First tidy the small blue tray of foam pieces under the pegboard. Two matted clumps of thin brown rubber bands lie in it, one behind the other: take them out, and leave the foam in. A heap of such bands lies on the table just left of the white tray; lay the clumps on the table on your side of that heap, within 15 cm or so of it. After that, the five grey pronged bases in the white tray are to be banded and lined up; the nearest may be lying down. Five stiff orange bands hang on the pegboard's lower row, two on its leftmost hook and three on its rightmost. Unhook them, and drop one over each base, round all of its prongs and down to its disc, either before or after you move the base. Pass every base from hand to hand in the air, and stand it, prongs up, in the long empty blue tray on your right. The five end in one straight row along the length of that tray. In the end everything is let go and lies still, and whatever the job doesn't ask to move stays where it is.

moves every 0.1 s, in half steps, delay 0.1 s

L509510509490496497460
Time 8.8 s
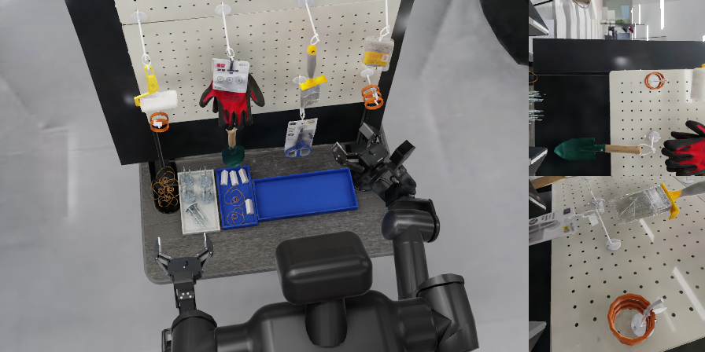C563 R547859472436483575571526566106e584863344 L445883415490489599599503510107e468861284

L518520518481492492460
R500504484500500500460e532500486 L533524526475488487460e497498494
R500506468500500500460e546500471 L539528529469488486463e494500501
R498528447495500491460 L543524531471490488476
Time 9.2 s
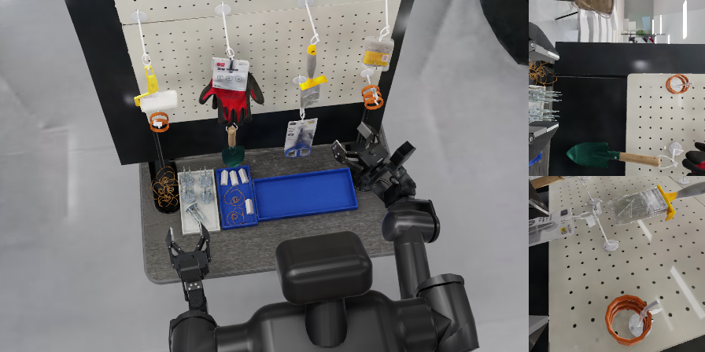C563 R547858470437482575571527565089e586863342 L448889418482506598598499518062e468860284

R496540435489502489471 L537518531473488489487
R496534449491502491484 L525512523483492490500e487508521
R493540457486504486492e559490461 L527512525481492490500e484510528
R491550459479508477500e573486465 L531526530471490488500
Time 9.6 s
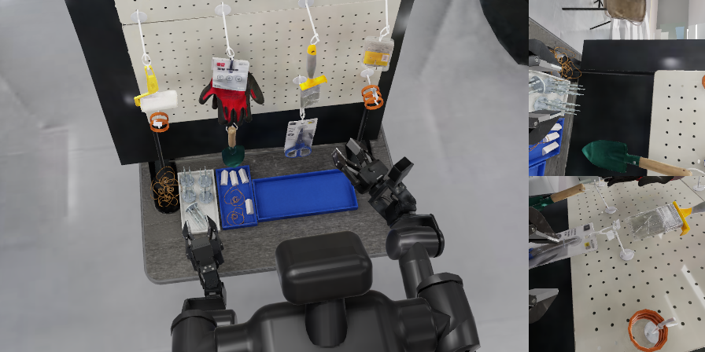C563 R546864461438490578574526562052e592863332 L454895423475525594596496526045e468862288

R485560454475504471500 L542520537471488486500
R483556460477504473500 L538520539472486484500e493518572
R486550470477506473500 L540522539471488486500e484516581
R485550472477508473500e526490499 L535522541471488488500
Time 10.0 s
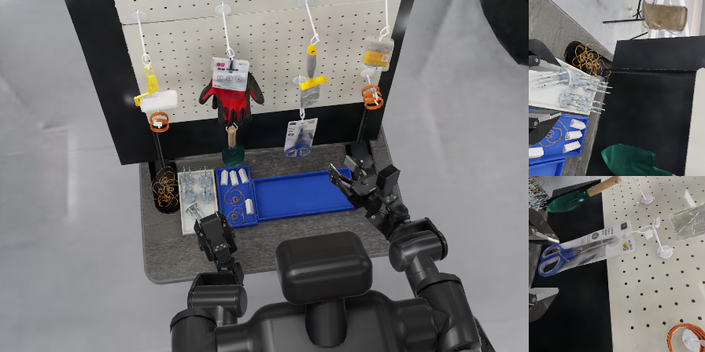C563 R544876454443515581581521554051e601861327 L461902429470548582592493538045e469865300

R485546476477508473500e523492509 L538526539469488486500
R483548474477506473500 L540526539469488486500e486502599
R482540480479506475500 L535526541469488488500e482494603
R482538482479506475500 L530524538471488488500
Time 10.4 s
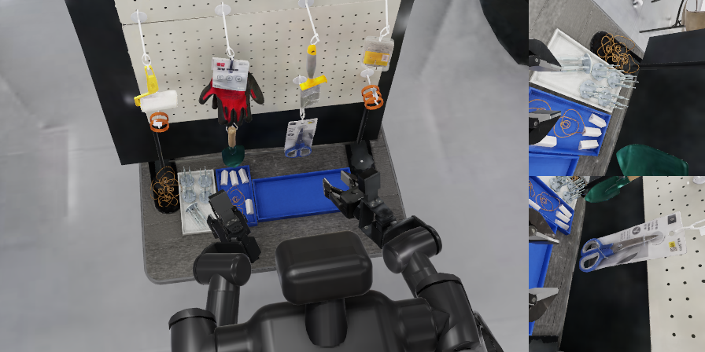C563 R542887448453540579588513545051e604860328 L469908435469569565587494548045e467866317

R487518490488504484500 L519512528483492494500
R487512494491502489500 L519510523487494494500
R493522491490504487500e495500522 L520518517483494492500e488486553
R489518491489504489500e495500524 L518514520485494492500
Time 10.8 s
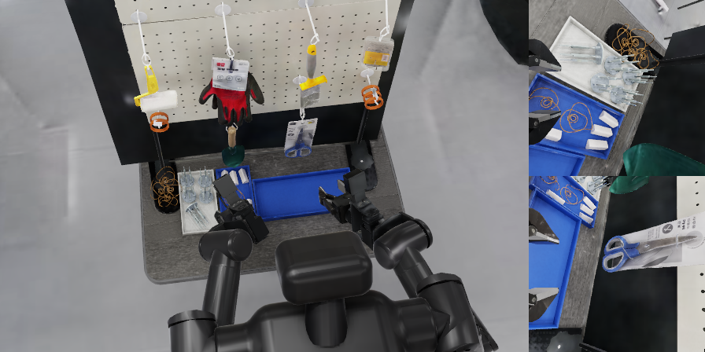C563 R540893445462554575591507541051e601861331 L473913439470580552584496554045e466864331

R493514493491502489500 L510510519488494497500
R494506499495502493500 L509506511492496497500
R492504499497502496500 L509504509494498497500
R494508497495502495500 L509506507492498497500e480488528
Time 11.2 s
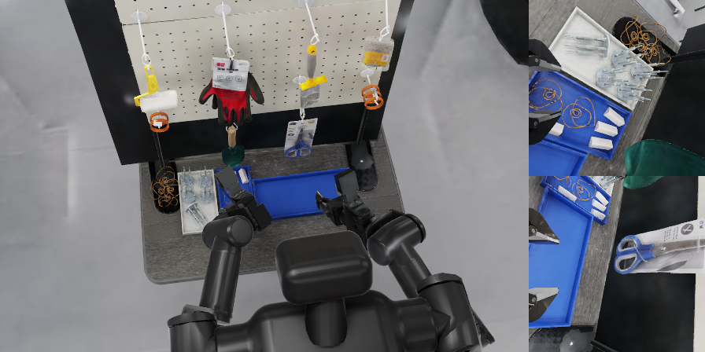C563 R539896444467560573592503539051e600861334 L475915442471585545582498558045e465861339

R495512495495502495500e500498516 L511508509492498497500e480486532
R494510497495502495500e502498516 L503508510492498499500
R496512498495502491500 L507508509492496497500
R496504500 L507504507494498497500
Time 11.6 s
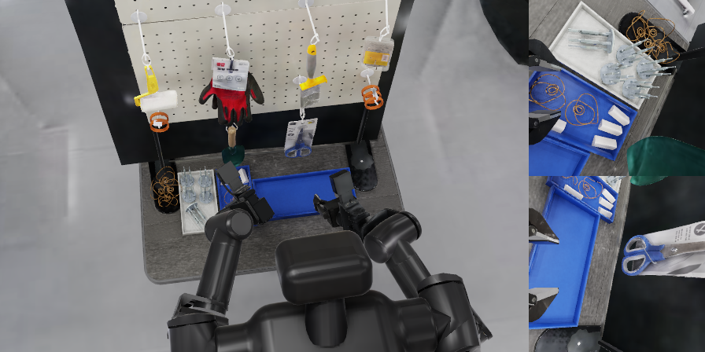C563 R538899443471565571593501537051e599861336 L477916443472588539581499559045e463859344

R494500499 L504500502e489494511
Le485496506
L496500502
hold
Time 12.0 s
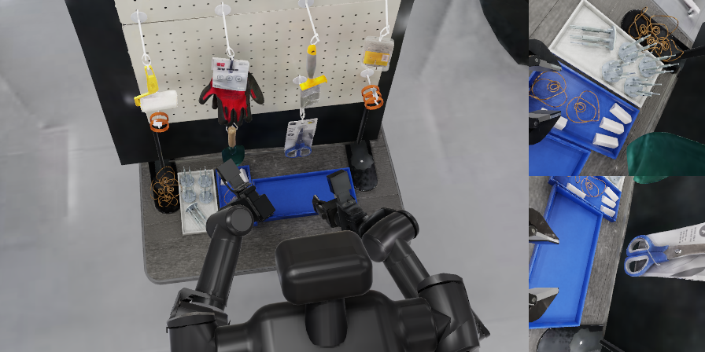C563 R538899443472566570593500537051e598861337 L478917444473589538580500560045e463858346

hold
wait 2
L498512500498490498500
L496524502497480496500
L496534502493472493500
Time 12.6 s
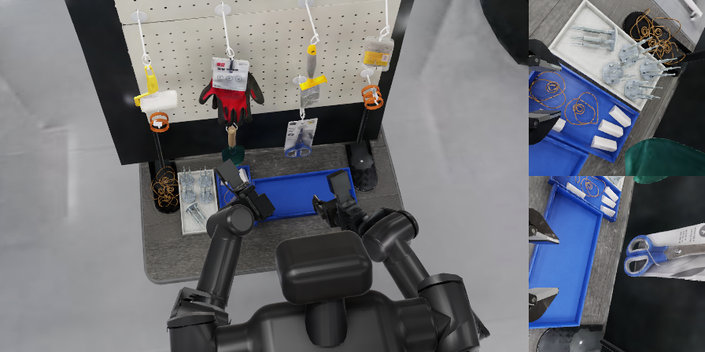C563 R538899443472566570593500537051e598861337 L477918444472589536577499563045e463858347

L496538503493470493500e502482532
L496538503493472495500
L492538503493474495500
L494534503495484495500
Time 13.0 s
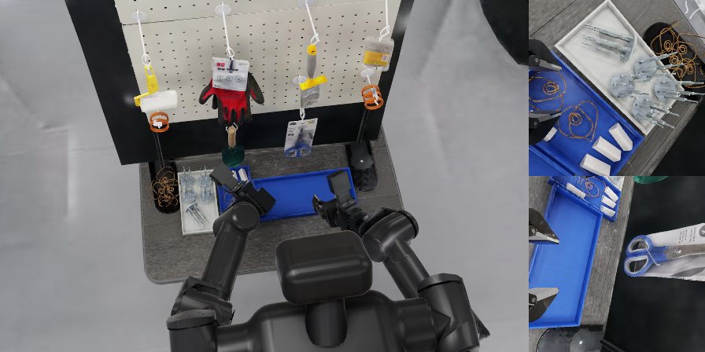C563 R538899443472566570593500537051e598861337 L476925444470592526564499577045e465855352

L497528506498494500500
L498524504
L500520504
L500512502500500500460
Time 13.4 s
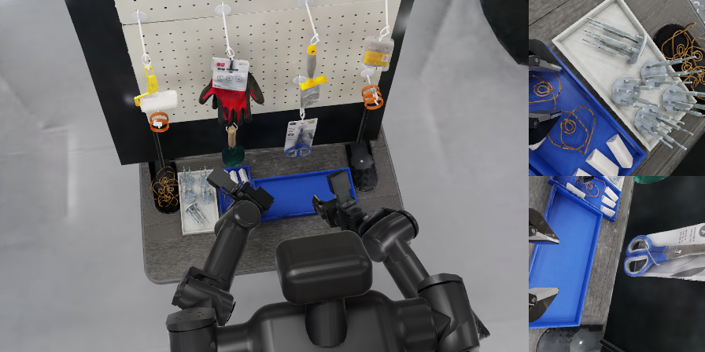C563 R538899443472566570593500537051e598861337 L475931445470593522558500582045e465852356

L500502502500500500460
L502500500500500500467
L502500500500500500467
L502500500500500500467
L502482500
L502466500
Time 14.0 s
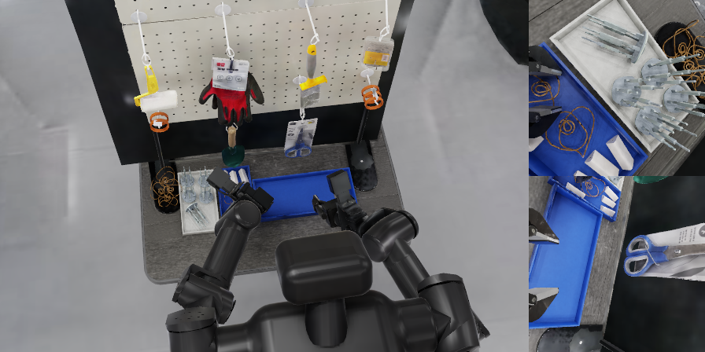C563 R538899443472566570593500537051e598861337 L475932445469593521558500582035e465852357

L495444493e456508485
L486432484e440510479
L484442486
L492458487
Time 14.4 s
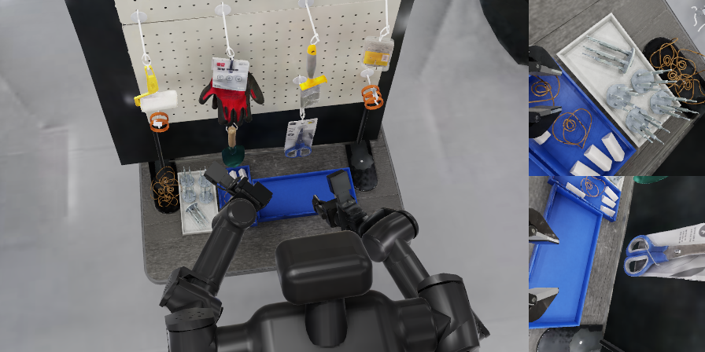C563 R538899443472566570593500537051e598861337 L474921443470593521557500582035e458853355

L497482490
L496494498
hold
hold
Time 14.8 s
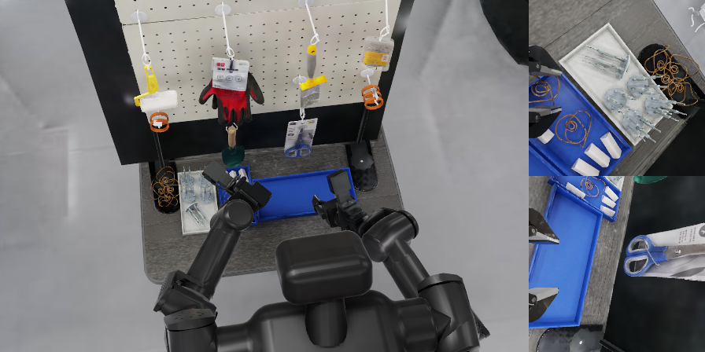C563 R538899443472566570593500537051e598861337 L473917442470593521558500582035e455854352

hold
L480498498
L464498496
L440500495
L430500494500502500490
L430500494500504500490e439490489
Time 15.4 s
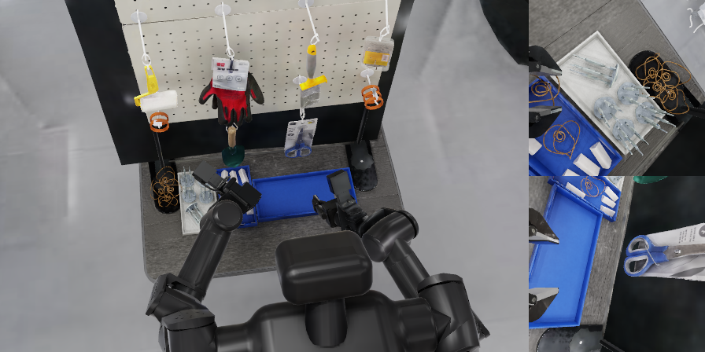C563 R538899443472566570593500537051e598861337 L465917441470593521558500581035e450854351

L432504496500510500490e437484490
L428506499502518502490
L424506499502520502490
L423512501500528502490
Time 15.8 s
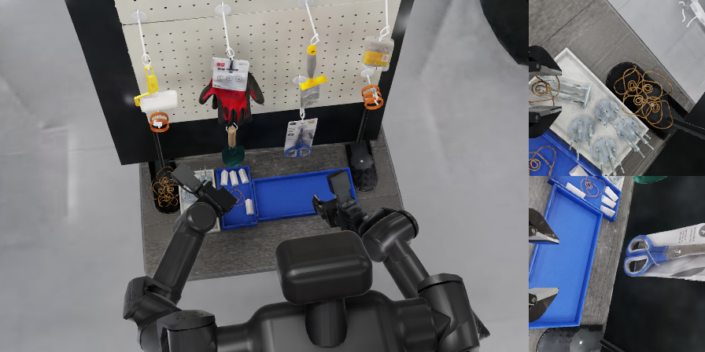C563 R538899443472566570593500537051e598861337 L452919440473593524566500575035e438851349

L425514505500534502490
L449510504500520502490
L455512505500520502490
L455520507500534500490
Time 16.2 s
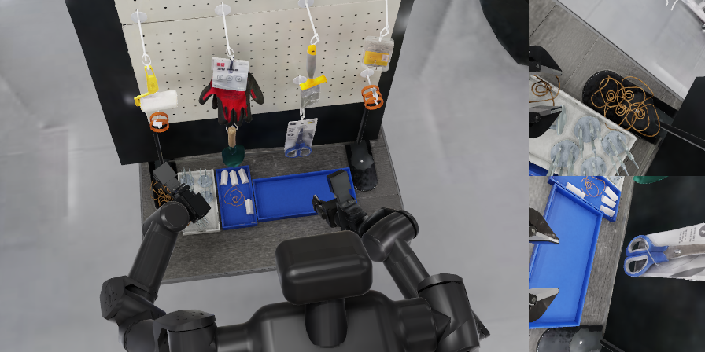C563 R538899443472566570593500537051e598861337 L440921441478593530579499561035e428846348

L431524506500536504490
L435526506500534504490
L455532505498522502490
L467536504498512502490
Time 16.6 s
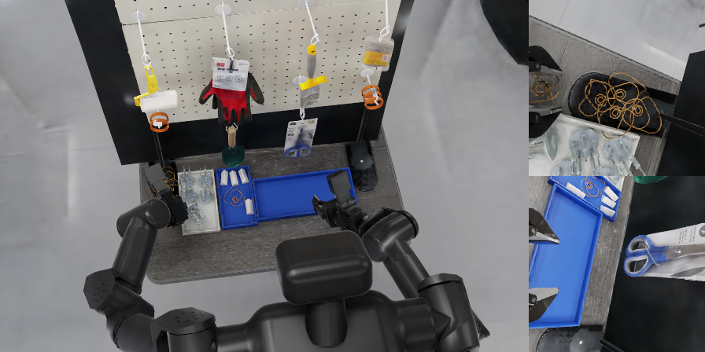C563 R538899443472566570593500537051e598861337 L432925442486593535591499542035e423841350

L485536504
L494536501
L500520502
L500506500
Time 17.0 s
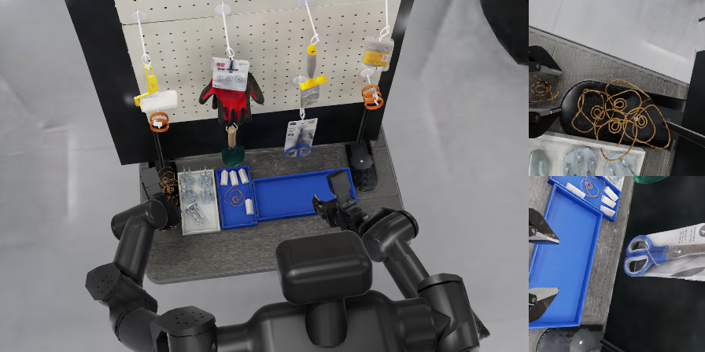C563 R538899443472566570593500537051e598861337 L427933443487593534593499537035e425840354

L500500502500500502514
L500500502500500502510
L502500502500500500509
hold
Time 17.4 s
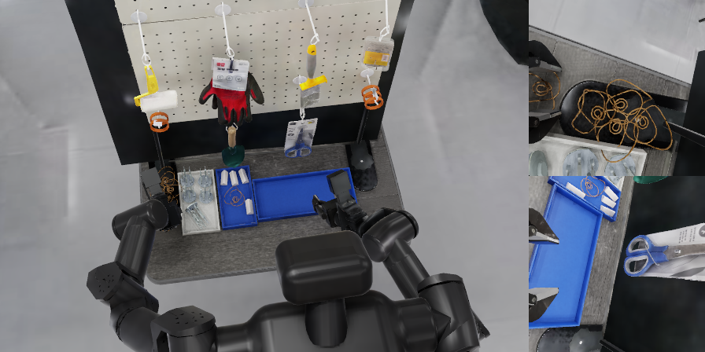C563 R538899443472566570593500537051e598861337 L427933443486593534593500537043e426840354

hold
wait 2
L500482498
L500464498
L519444496
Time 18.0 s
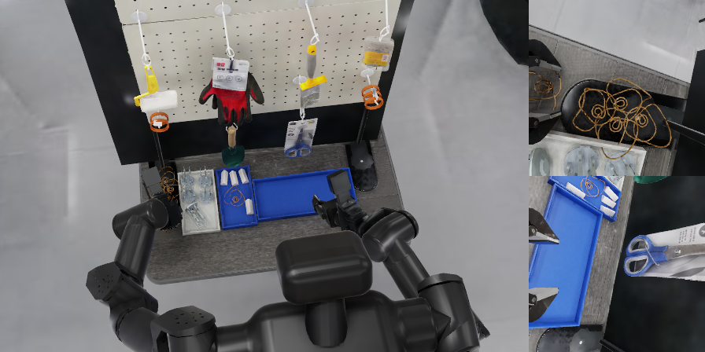C563 R538899443472566570593500537051e598861337 L427931443486593534593500537044e425840353

L539436491
L561452491
L567472492
L575482493e524528487
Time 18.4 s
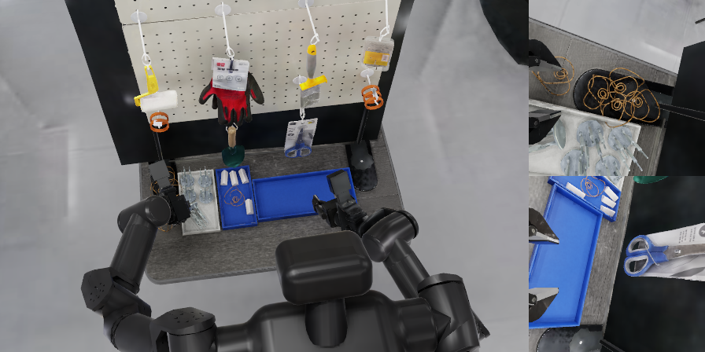C563 R538899443472566570593500537051e598861337 L435921441486593534593501537044e422840350

L555488497e521524490
L554492503506500499500
L560490507510498503500
L581490510510500503500
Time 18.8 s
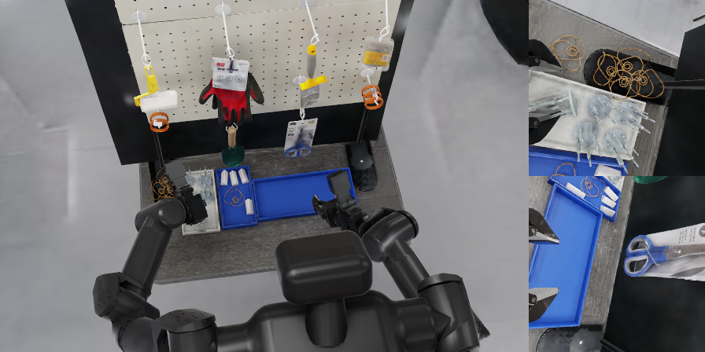C563 R538899443472566570593500537051e598861337 L446918442485592536592500538044e427844349

L556496505
L553500512510500503500
L556500521513496506500
L578502522516498504500
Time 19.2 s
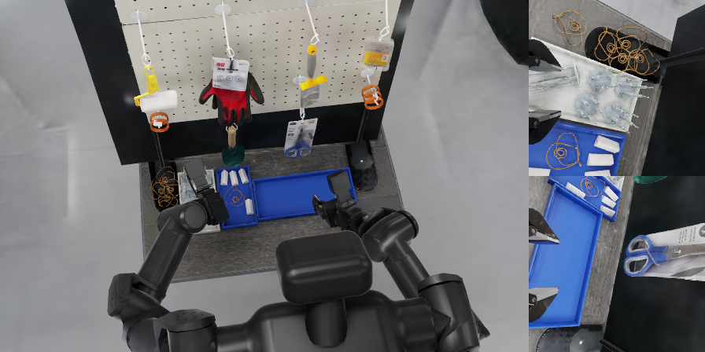C563 R538899443472566570593500537051e598861337 L458917445481588543592501539044e432848349

L553502514510500503500
L543506513508500503500
L534504518511498505500
L542502517510498503500
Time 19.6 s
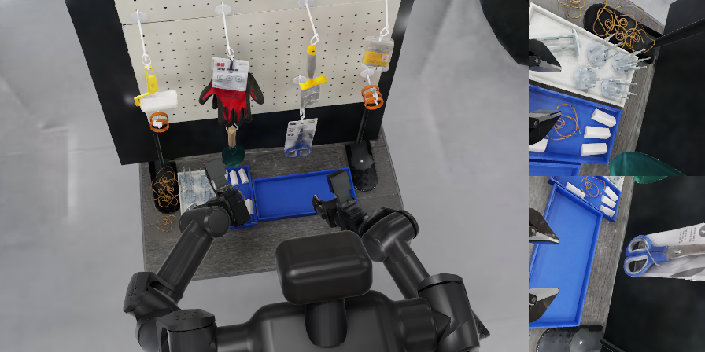C563 R538899443472566570593500537051e598861337 L468917449478584550592500540044e440851350

L533504512508498503500
L525504509506498503500
L517504506
L515502506504500502500
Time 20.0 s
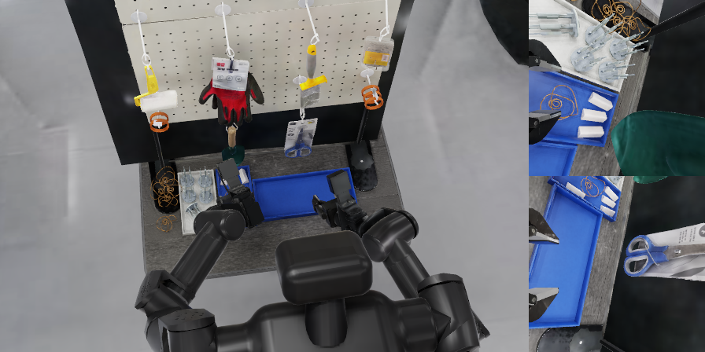C563 R538899443472566570593500537051e598861337 L474918451476581554591500541044e445852351

L511500507
L515502506504500500500
L513500508
L515502506504500502500
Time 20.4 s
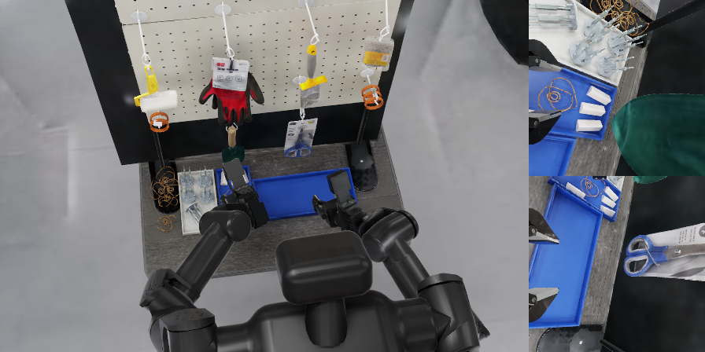C563 R538899443472566570593500537051e598861337 L477918453474579556591500542044e447852352

L509500505
L504502500e495494505
Le491494505
L494500499
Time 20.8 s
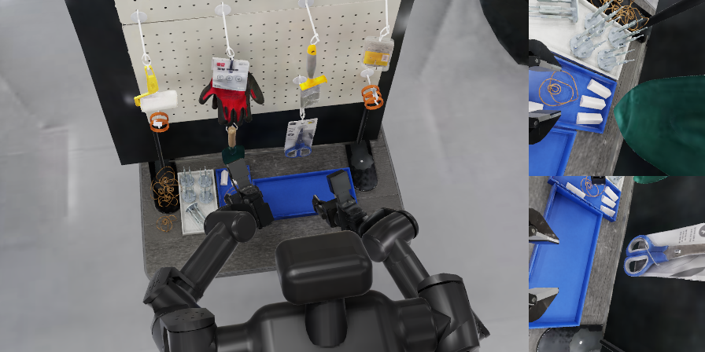C563 R538899443472566570593500537051e598861337 L479918453474578557591500541044e449852353

L496500500
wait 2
L493514507500504500500
L490526515500508498500
L485540520498512500500
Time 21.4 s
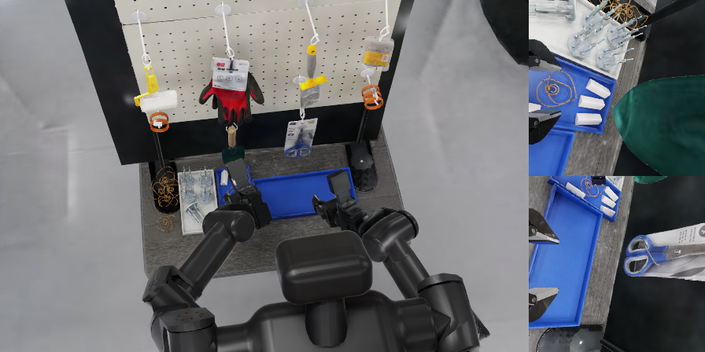C563 R538899443472566570593500537051e598861337 L478920455476578558592499540044e449851354

L487548527498514502500
L491540521498510502500
L496532514
L499526510
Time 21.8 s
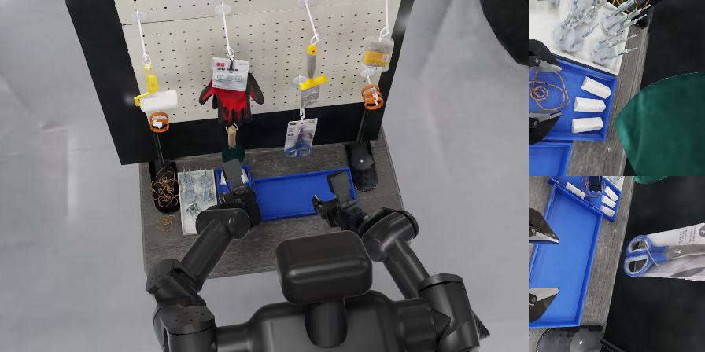C563 R538899443472566570593500537051e598861337 L476928459480579559594500533044e451849358

L501524508
L503512504500502500460
L504502502500502500460
L504498502500500500468
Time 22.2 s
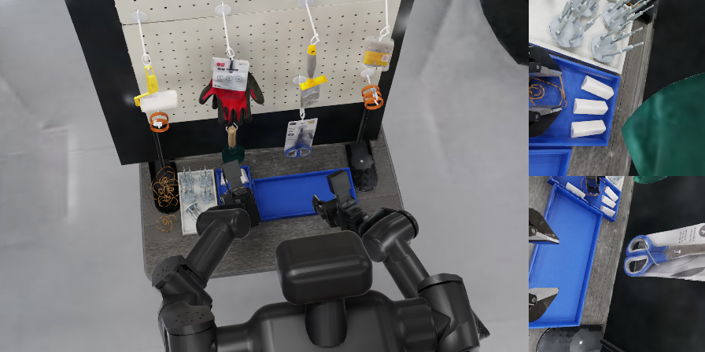C563 R538899443472566570593500537051e598861337 L475932460480579558595500532033e454849359

L504498500500500500468
L504500500500500500468
L504482500
L504464500
L495442493
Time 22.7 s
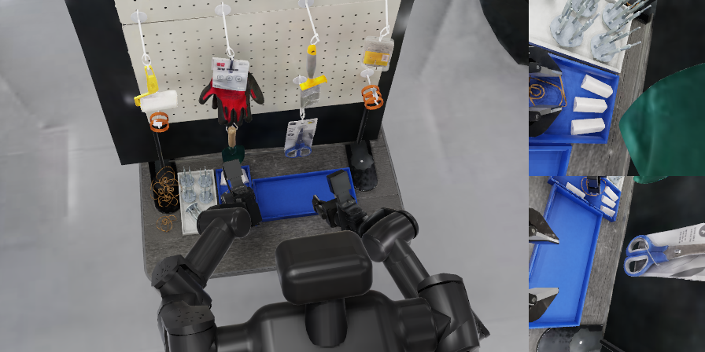C563 R538899443472566570593500537051e598861337 L476931460480579558595500532033e453849359

L488432484e437494484
L488442484e445492485
L489454489
L497476494
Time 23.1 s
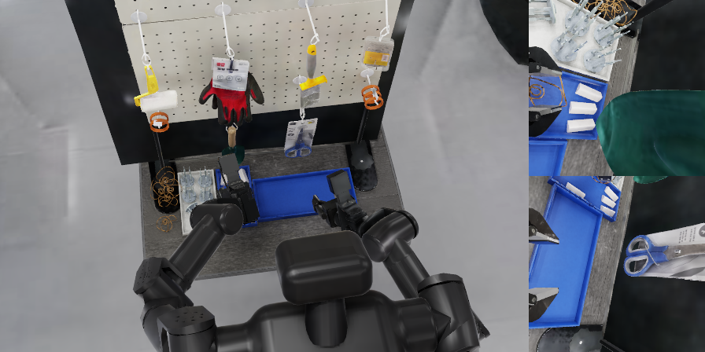C563 R538899443472566570593500537051e598861337 L474918457480579558595500533033e443848357

L498494498
hold
hold
L488500486
L475500475
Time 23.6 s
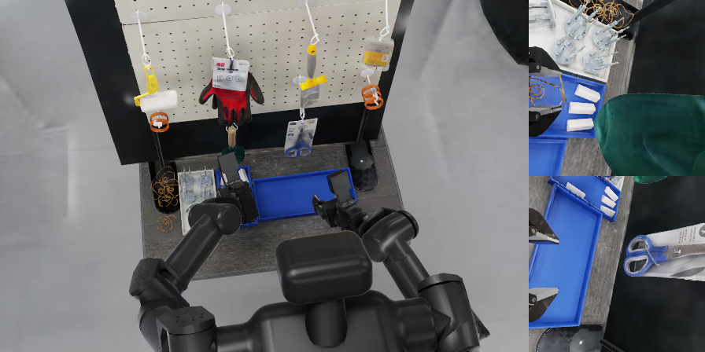C563 R538899443472566570593500537051e598861337 L474916457480579559595500532033e441848356

L456502460
L449500452
Re513494508 L453500456
Re517494508 L450502460500502500490
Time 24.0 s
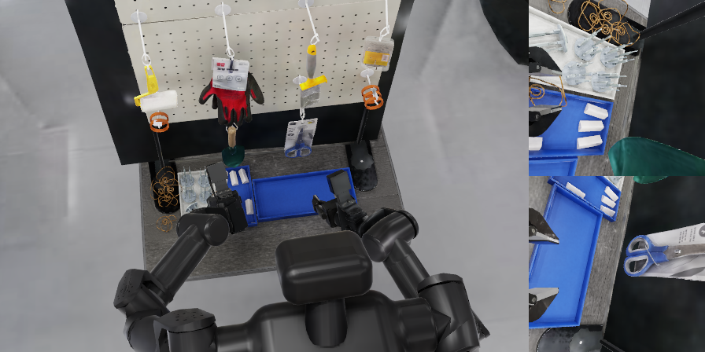C563 R538899443472566570593500537051e598861337 L467916450480579558595500532033e434848350

R506500503 L447504457500506500490
L437506452
L461504469
L461506475500508500490
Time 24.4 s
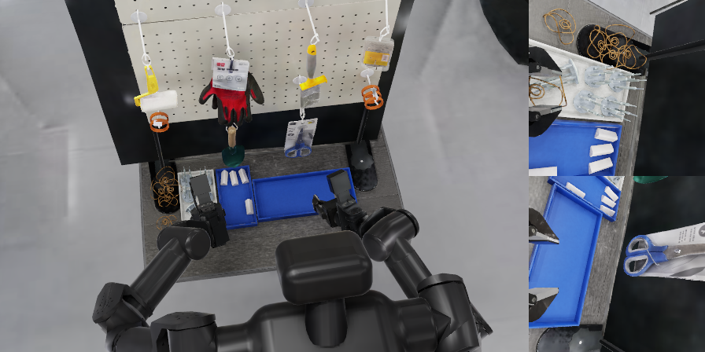C563 R538899443472566570593499537051e600861338 L455917441481579559596501530033e422846340

L451508476502516498490
L425514467500518502490
L455510476498510502490
Re513494508 L456514485500514502490e478486479
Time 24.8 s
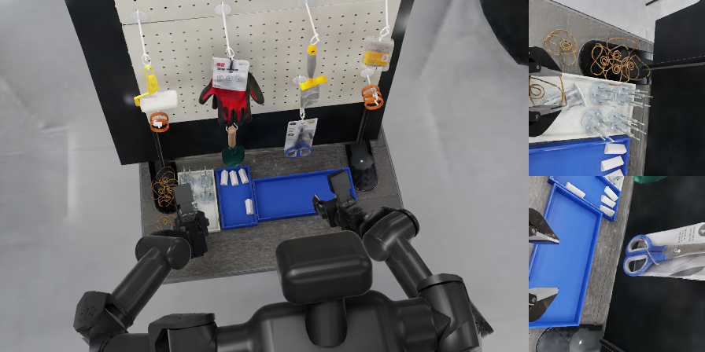C563 R538899443472566570593500537051e600860339 L445918436488578561598499520033e414841335

Re513494508 L449520488500526500490e474480481
L433522486498522504490
L437524490500520504490
L442530493500524500490
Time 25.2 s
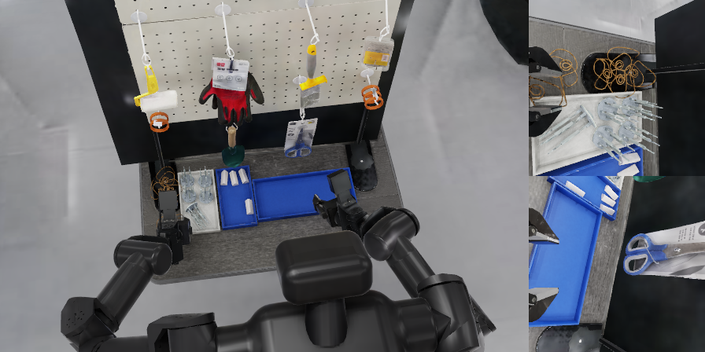C563 R538899443473566570593499537051e602860339 L437922434498578562600499504033e410838332

L448538494500514502490
L464538498500506504490
L490538499
L494534503
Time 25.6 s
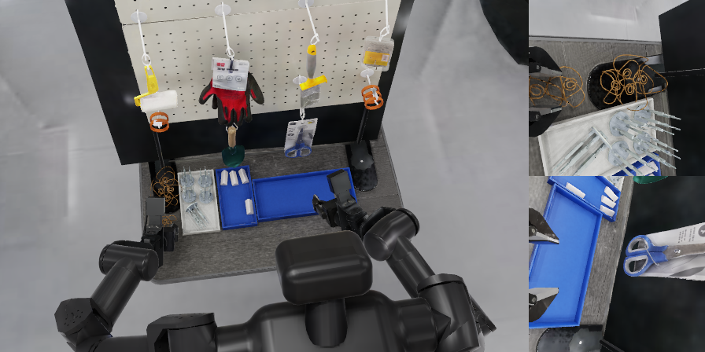C563 R538899443472566570593500537051e602860340 L429929433503579562600500494033e409837332

R490500501502488502500 L500518504
R480502502502476504500 L500506502
R477502503503468504500 L500500502500500500514
R475500505505466505500 L500500502500500500512
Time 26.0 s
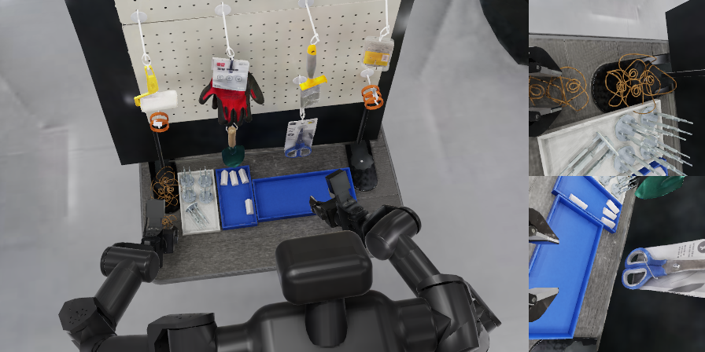C563 R534899442462564567588502548051e606858342 L428932433503579562600500494033e410838333

R477502505504464502500 L502500500500500500511
R475502505504464502500
R475500507506464503500 L502486498
R473502505505464505500 L502470498
